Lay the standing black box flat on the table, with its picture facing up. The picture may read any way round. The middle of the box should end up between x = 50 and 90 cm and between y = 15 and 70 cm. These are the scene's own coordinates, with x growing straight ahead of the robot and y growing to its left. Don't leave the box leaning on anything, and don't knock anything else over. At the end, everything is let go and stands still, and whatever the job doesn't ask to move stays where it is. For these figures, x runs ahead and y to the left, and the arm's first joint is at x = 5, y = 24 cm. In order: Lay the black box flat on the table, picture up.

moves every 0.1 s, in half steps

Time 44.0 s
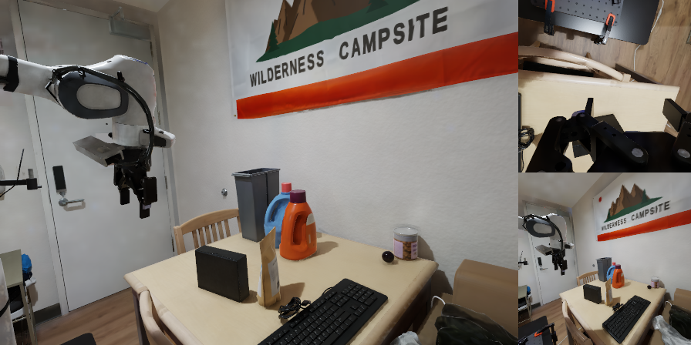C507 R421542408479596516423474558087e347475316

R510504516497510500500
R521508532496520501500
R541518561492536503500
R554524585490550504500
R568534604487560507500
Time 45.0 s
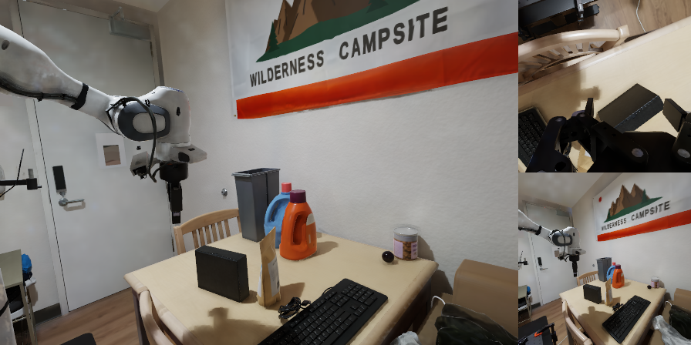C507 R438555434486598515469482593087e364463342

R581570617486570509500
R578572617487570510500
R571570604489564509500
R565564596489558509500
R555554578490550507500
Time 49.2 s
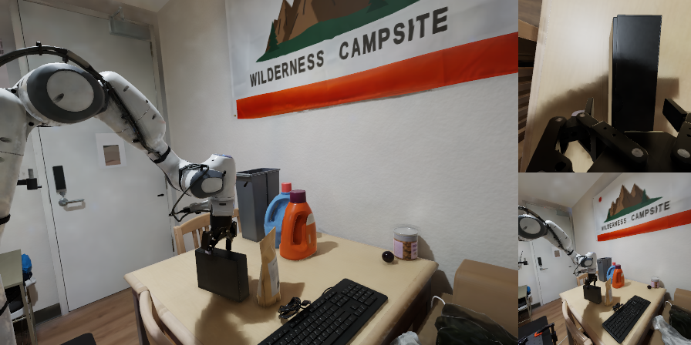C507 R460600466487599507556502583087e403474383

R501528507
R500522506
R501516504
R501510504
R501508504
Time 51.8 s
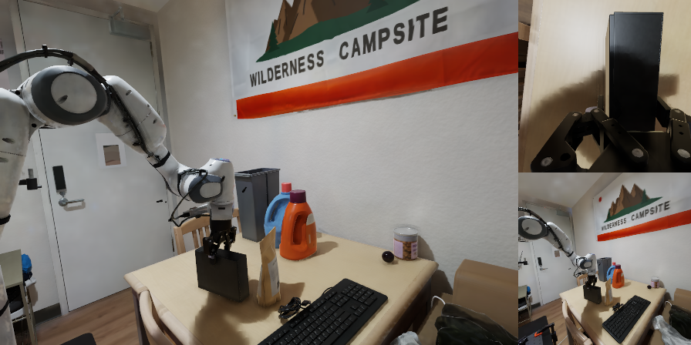C507 R460603467489599508557500582064e403475385

R499502499499498501460
R499500499499498501460
R499500499499498501460
R499502499499498501460
R499502499499498501460
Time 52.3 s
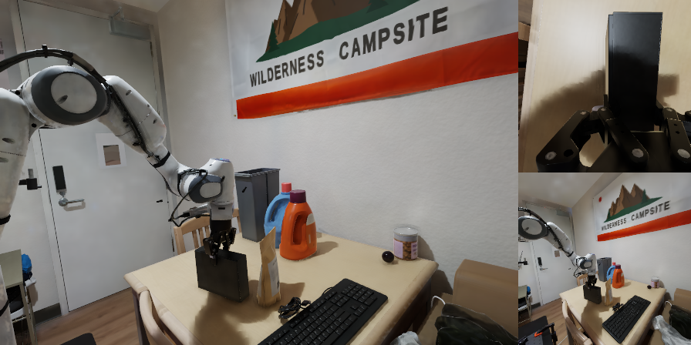C507 R460603467489599508557500582051e403475385

hold
hold
hold
hold
R497478506503498497490
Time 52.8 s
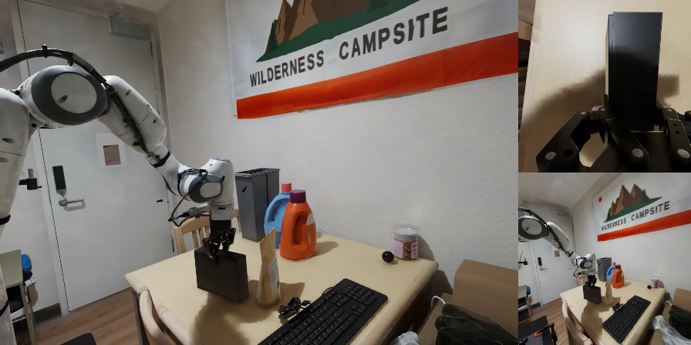C507 R459603467488599507556500583051e403475385

R493456510507494496490
R477446520516484490490
R465442527527474484490
R453452530535470481490
R448466530541470479490
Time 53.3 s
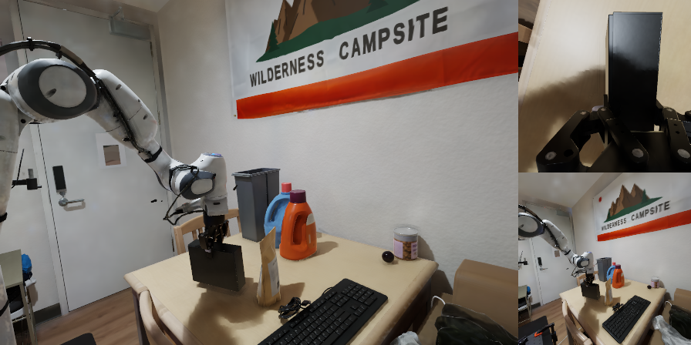C507 R454598472491598517544489589051e399472382

R451478524542470477490
R456484521545470477490
R463488520545470477490
R472488517545470480490
R480490517545472480490
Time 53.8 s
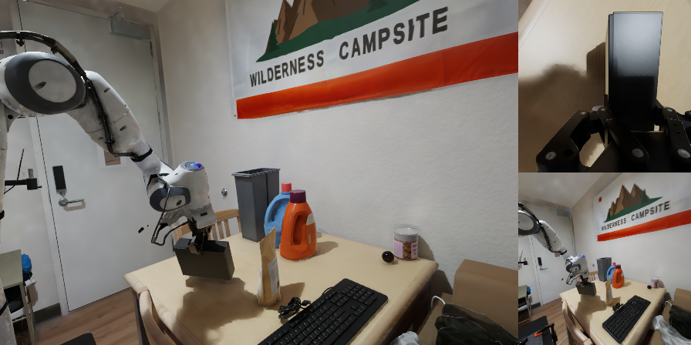C507 R442598479491590542523461589051e395469379

R487492518544472481490
R496496521544472481490
R500502525542472483490
R506512528542472486490
R507518535542472491490
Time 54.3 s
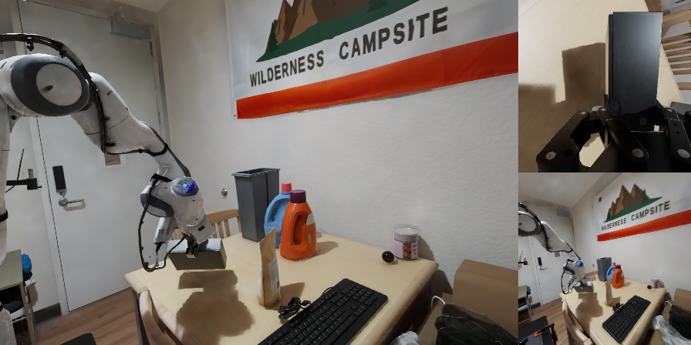C507 R435598484484575564503436577051e398470378

R513522544544472496490
R517524545544474498490
R523534542544474501490
R527544535542474503490
R531554525535480504490
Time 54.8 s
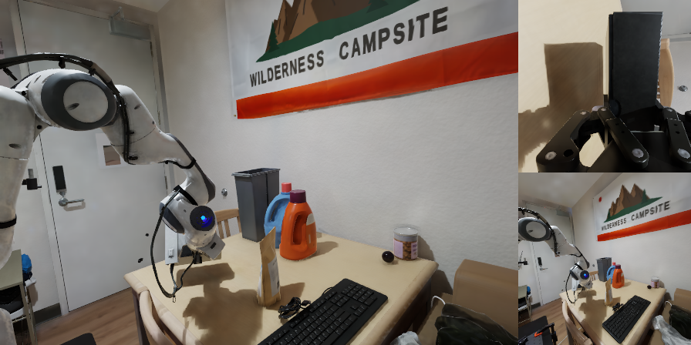C507 R433602490468555578490417554051e410477380

R533556518530486504490
R530554513521492504490
R524546510514496503490
R520538506507498501490
R517532503
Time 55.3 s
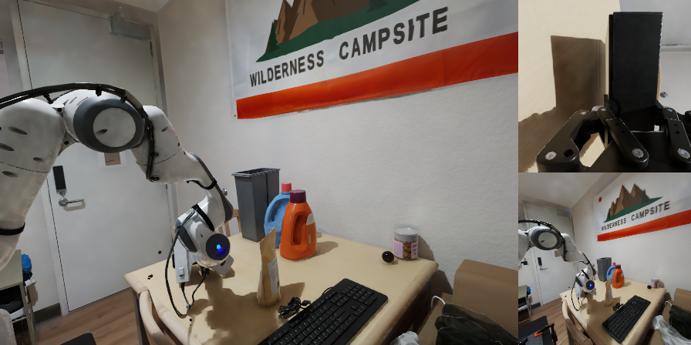C507 R435609492462543582489410543051e422486382

R516528499503500500490
R516528496
R516528493
R516524493
R514520494
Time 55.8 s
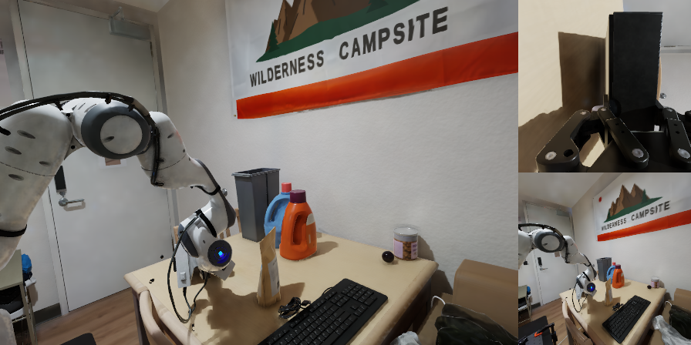C507 R436613492461541582489409541051e425488383

R514514494
R514512494
R513510493
R513512493
R511510494
R507508496
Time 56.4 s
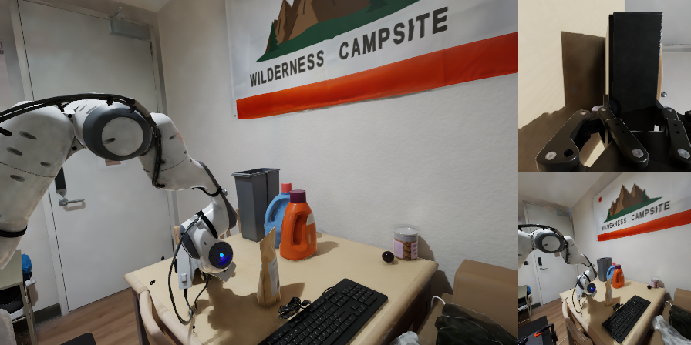C507 R437614492462542583489409541051e425489383

R504506499
R501504499
hold
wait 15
R500506500500500500536
R500510500500500500536
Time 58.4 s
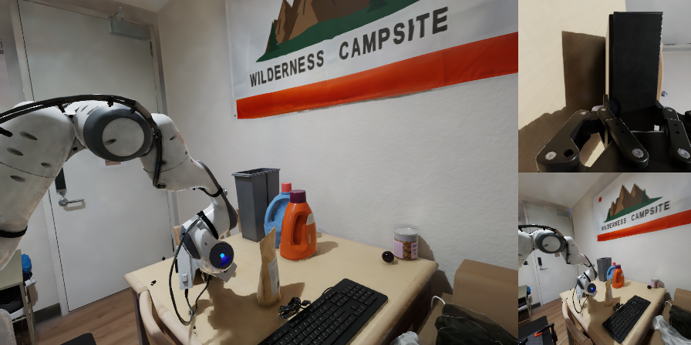C507 R438614492462542583489409541051e426489383

R501518499500500500536
R500518500501500501528
R501514493504500501519
R506510486507500501510
R511504469507500501500
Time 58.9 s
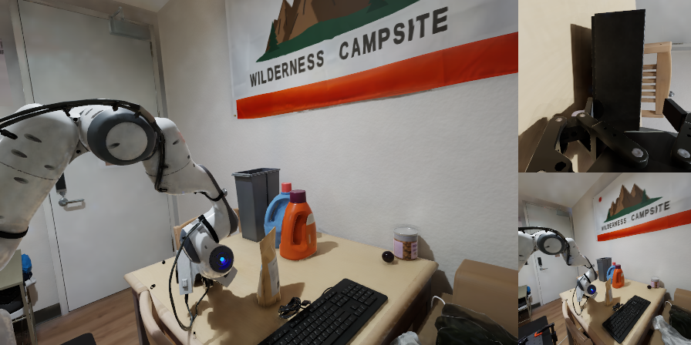C507 R438619489463545581489411544087e427491383

R514496455507500501500
R514486441508498503500
R511476435508498503500
R507452436510498504500
R503430438508498503500
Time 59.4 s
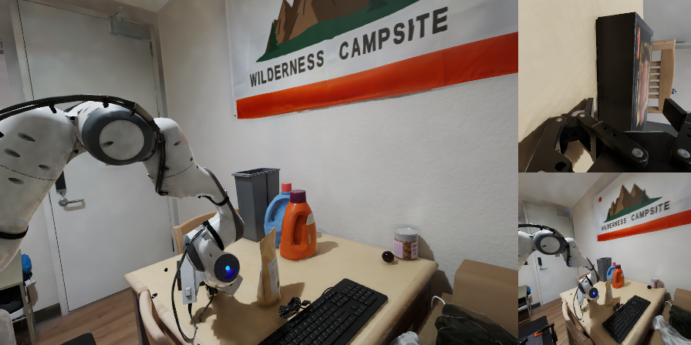C507 R443621481463545582489411544087e429491380

R496398448508498503500
R490374453506498503500
R484350462504498504500
R481336468504498504500
R477372472503500506500
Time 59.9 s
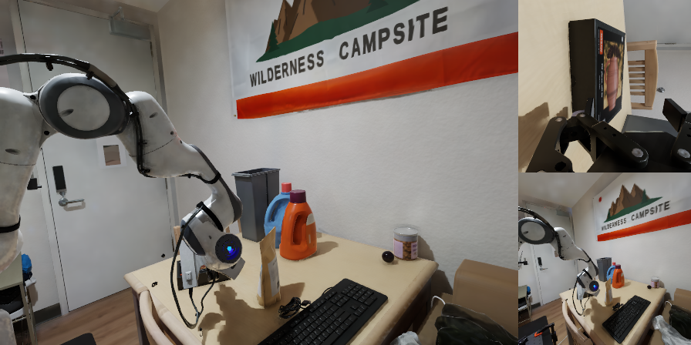C507 R446602476464544582487410542087e419479373

R474414475503500506500
R472452477503500508500
R473474485504498510500
R477480489504498510500
R482480490506498508500
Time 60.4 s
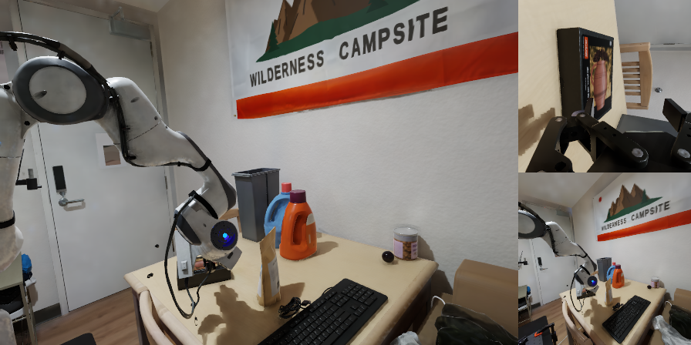C507 R445596474464544582487410543087e412474371

R486480492504500507500
R491482494
R494486497
R497490500
R500496503
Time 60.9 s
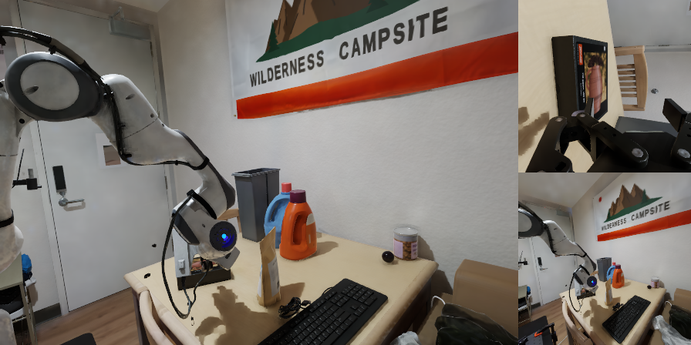C507 R443593472462542583490409541087e410473370

hold
R501502504
R501504504
R501504504
R501504504
R501504504
R501504504
R501504504
R501504504
R500504503
R500504503
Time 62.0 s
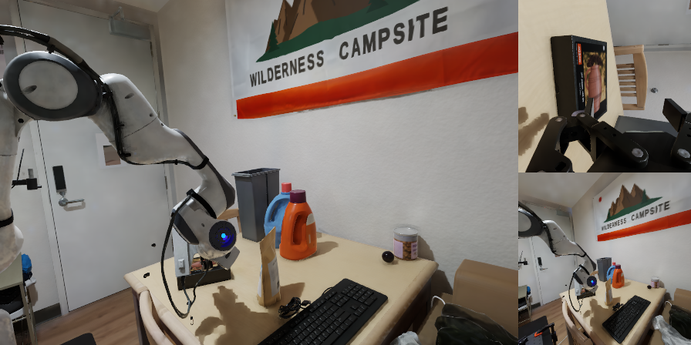C507 R443593472462542583490409541087e410473370

R500504503
hold
hold
hold
hold
hold
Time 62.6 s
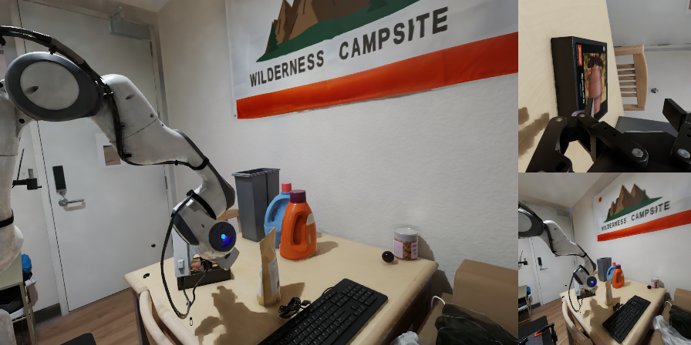C507 R443593473462541583490409541087e410473370

R504500501
R504500501
R504500501
hold
hold
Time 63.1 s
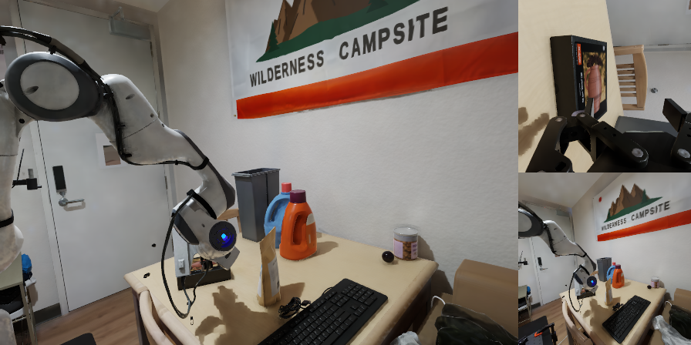C507 R443593473462541583490409541087e410473370

hold
hold
hold
hold
